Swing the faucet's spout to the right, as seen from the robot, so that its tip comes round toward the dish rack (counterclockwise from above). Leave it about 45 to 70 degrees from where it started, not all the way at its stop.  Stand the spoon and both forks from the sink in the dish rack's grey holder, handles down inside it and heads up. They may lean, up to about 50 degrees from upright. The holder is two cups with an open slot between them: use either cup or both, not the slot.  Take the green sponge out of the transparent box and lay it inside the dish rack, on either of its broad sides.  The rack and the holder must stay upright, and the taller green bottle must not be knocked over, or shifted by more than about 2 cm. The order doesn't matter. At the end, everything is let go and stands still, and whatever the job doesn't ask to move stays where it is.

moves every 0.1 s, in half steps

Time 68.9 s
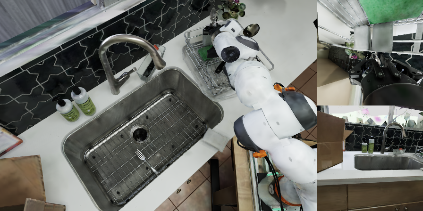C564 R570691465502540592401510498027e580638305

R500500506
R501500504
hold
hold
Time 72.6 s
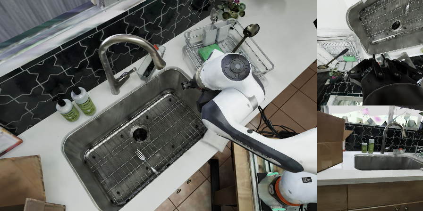C564 R530679359489590541405503468027e617608245

R407624366462472485500
R401636378460472485500
R393640387458474486500
R395634401460476485490e493486729
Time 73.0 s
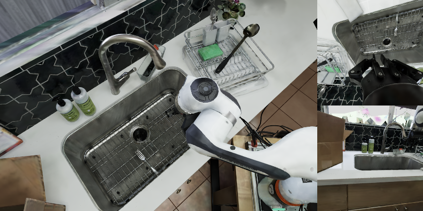C564 R516699339492596527412506453026e616607254

R421592437467484489490e503492707
R428580445466488492492
R443572459468492493500
R430602438467490487500e483564751
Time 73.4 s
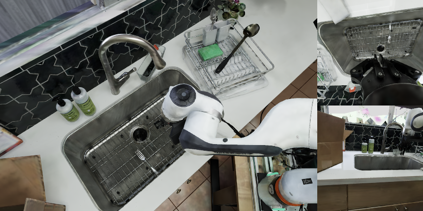C564 R506710332494599516416503446016e615607279

R417630417463486482500e448600754
R405660400460486479500e414634744
R397682392454486475500
R410698403455490472500
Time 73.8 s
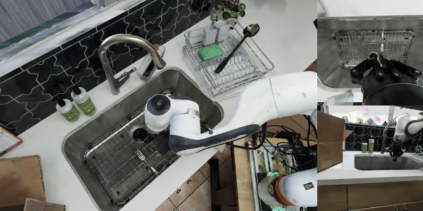C564 R494727318500600501422500438016e607619305

R421702416462492472500
R440688437473496475500
R456670453483498478500
R472650471493500483500
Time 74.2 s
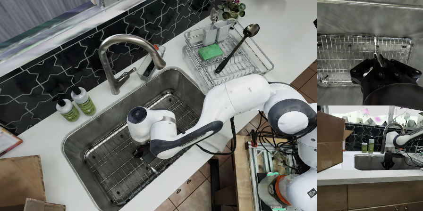C564 R485752308508599485424496435016e591640318

R482638483498500488500
R491614490503500489500e452582513
R493594492504500492500e461568508
R494564495505502494500
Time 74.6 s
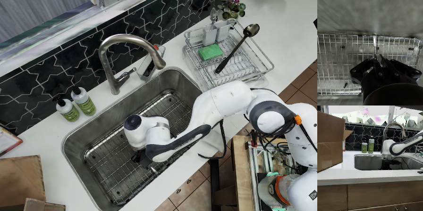C564 R483767306511598482424497435016e584650321

R497542497507502496500
R500526500507502496500
R502520499507500496500
R504518499507500496500
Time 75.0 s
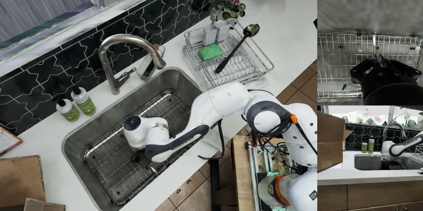C564 R482769306511598482424497435016e583653321

R506520498507500496500
R506518498507500496500
R506514498505500496500
R504508499
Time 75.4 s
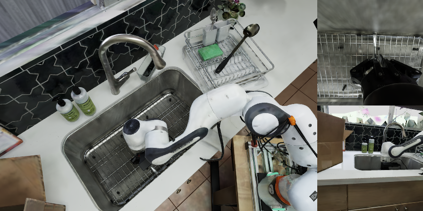C564 R483771305512598485424500435016e582653320

hold
R501500504
R501498504
hold
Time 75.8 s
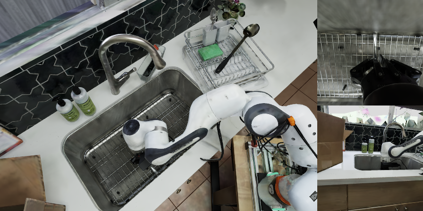C564 R483771306513598485424500435016e582653320

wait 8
R501520496
R499542492
R499554490
R497560490
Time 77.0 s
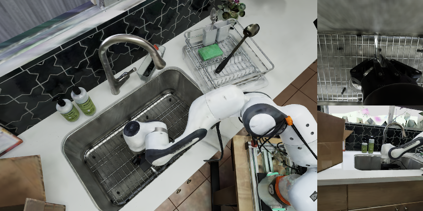C564 R484774305514598485424501435016e582655321

R491548492
R486536496
R485526499
R483520499
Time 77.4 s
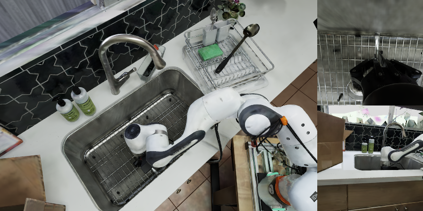C564 R485781304515598484425501434016e580659321

R483520499
R485522499
R485518500
R484514501
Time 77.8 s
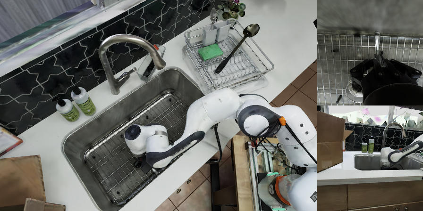C564 R485782303515598484424501434016e580660321

R484510501
R484512501
R484512501
R484510501
R487510500
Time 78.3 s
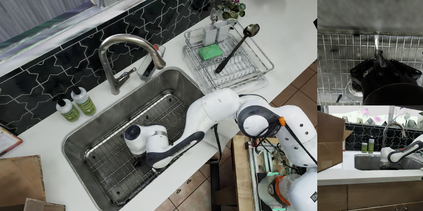C564 R484782304514598485424501435016e580660321

R492510501
R494510500
R496510499
R496510499501500502489
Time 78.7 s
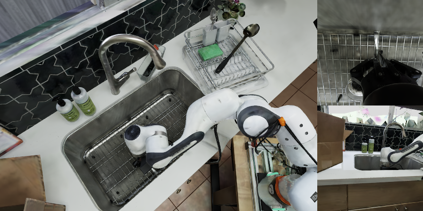C564 R484782304514598485424501435016e579660321

R496510499501500502489
R496510499501500502491
R499510498
hold
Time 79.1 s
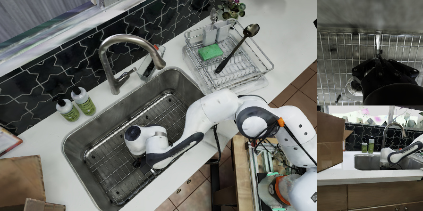C564 R483783304513598485424500435005e579660320

hold
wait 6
R502502499500500500490
hold
hold
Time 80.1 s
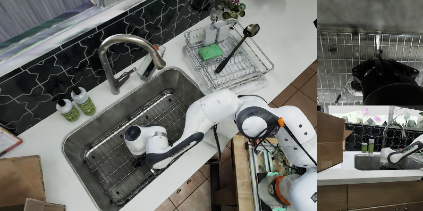C564 R483783304513598485424500435005e579660321

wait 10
R503494501497500499496
R504486501497500497496
R504482501491498497496
R505478503487496498496
R508476504480492502496
R512476505475486506496
R514476504470484512496
R516478503467482517496
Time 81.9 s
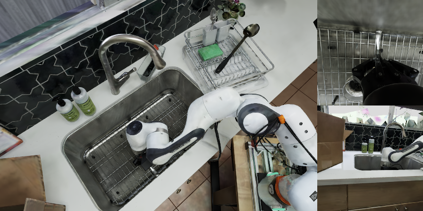C564 R483783305511597480426495433004e581661323

R517480501466482519496
R517480501466484519496
R518482498465484522496
R518482498465484522496
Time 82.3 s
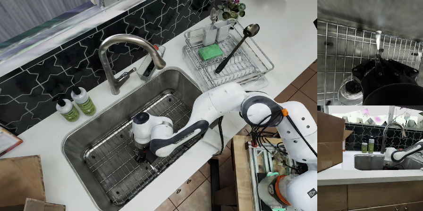C564 R484782306503594467433478429004e588665330

R516484499464486524496
R516482499462486527496
R516482497463490529496
R513482496462492531496
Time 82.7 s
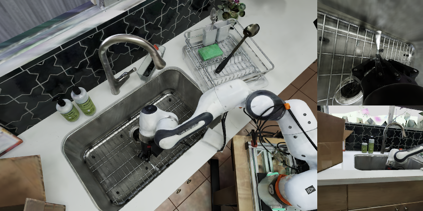C564 R484781307495589454440460431004e595670336

R510480491465498530496
R507478487469502527496
R501472483477506520496
R497464478483508514496
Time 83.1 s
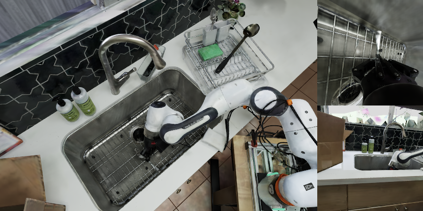C564 R484781307484582445443447437004e602675341

R497450478497506503496
R497434478506506494496
R498418482519504481496
R503410489533504473496
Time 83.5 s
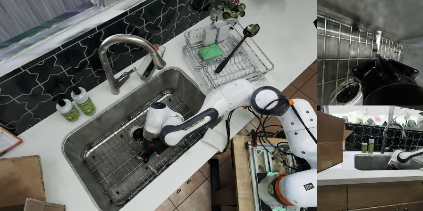C564 R481777304483583446439448440004e601673339

R508412493542502468496
R518420498547504464496
R525442507537502471496
R530460516527500479496
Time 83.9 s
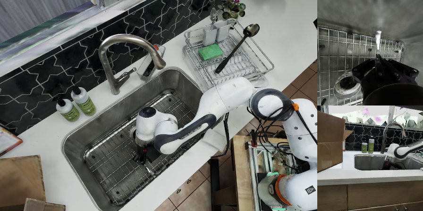C564 R479769301492591460433465435004e594661333

R532476521515500487496
R532484521510500491496
R530488516506498492496
R528484510504498492496e513482502
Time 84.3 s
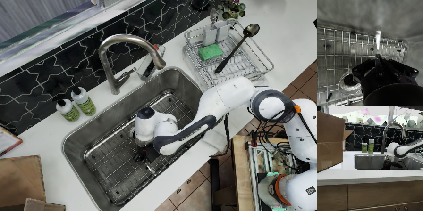C564 R481768303495593465431471434004e593657331

R523480505505498494496
R517480501
R510484497
R505490494
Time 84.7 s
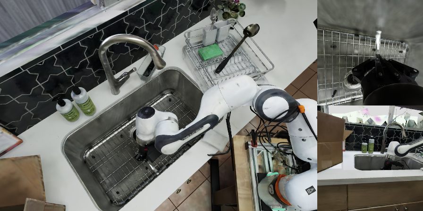C564 R483766304497594467431474433004e594655330

R501498496
R499502496
R497504499
R496504499
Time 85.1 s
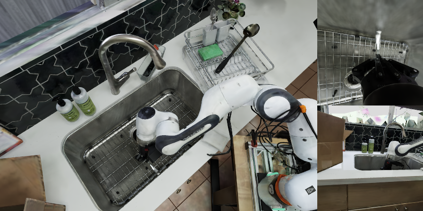C564 R484766304498594467431475432004e594654330

R494502500
R493502498
R493502498
R493502498
R495502497
R495502497
R494502500
R494502500
R494502502
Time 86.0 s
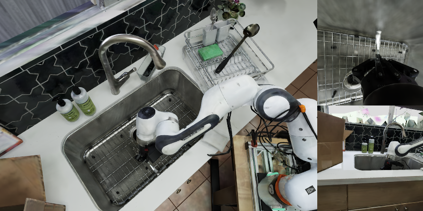C564 R483766303497594466431474432004e594655331

R496500501
hold
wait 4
R503478510
R506454519
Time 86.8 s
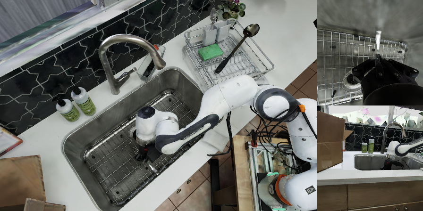C564 R483765304496594466431473433004e595654331

R514416538
R528386554503500497496
R553362574512504492496
R572348582519508488496
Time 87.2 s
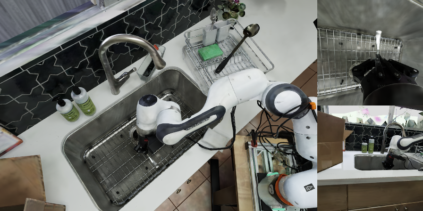C564 R483750312495594467429473435004e601649331

R595342589529512485496
R614344590536516480496
R626348588540522479496
R634350585540526481496
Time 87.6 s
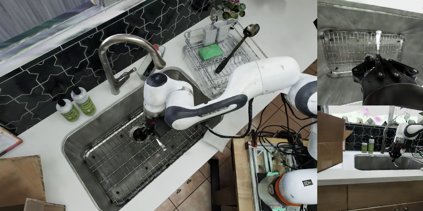C564 R492729326496598479424483437004e611635327

R637354582539526485496e599362381
R639356580538528488496e599374370
R640362577537528492496
R637368574535528497496
